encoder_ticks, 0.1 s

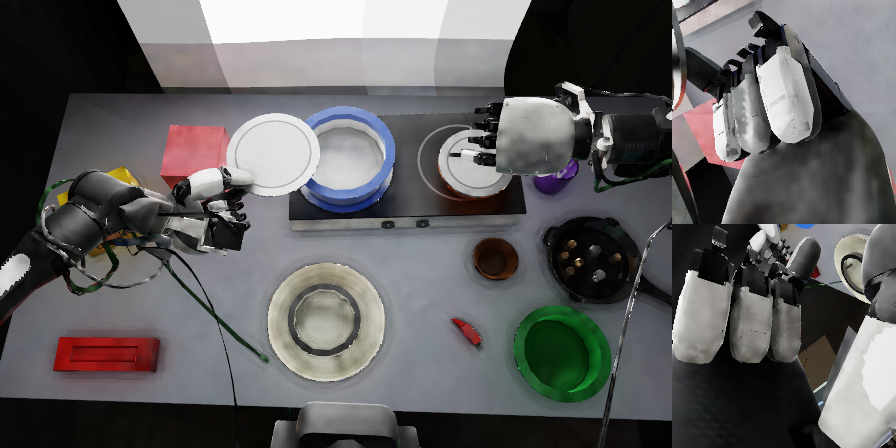R joints -21 -64 105 -82 83 -18, 502 -192 218, -17 35 -92, -4 -94 -34, 36, tips 44 103 67, 46 40 73, 26 75 5, 39 74 -10, 51 73 -28. L joints 18 -53 70 -10 54 -80, 491 161 162, 79 -60 -16, -13 10 -99, 3, tips 20 -86 73, 20 -56 74, 18 -73 13, 35 -73 3, 51 -72 -7. Camera 150 -8 870, 36 4 -93, 2 -100 -4
1814,1320,3239,1121,2989,1846,36,44,103,67,46,40,73,26,75,5,39,74,-10,51,73,-28,2252,1443,2844,1935,2663,1139,3,20,-86,73,20,-56,74,18,-73,13,35,-73,3,51,-72,-7

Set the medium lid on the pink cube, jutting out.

1814,1320,3239,1121,2989,1846,42,44,102,67,46,41,73,26,75,5,39,74,-10,51,73,-28,2289,1483,2833,1928,2620,1089,0,20,-86,73,20,-55,74,18,-73,13,35,-73,3,51,-72,-7
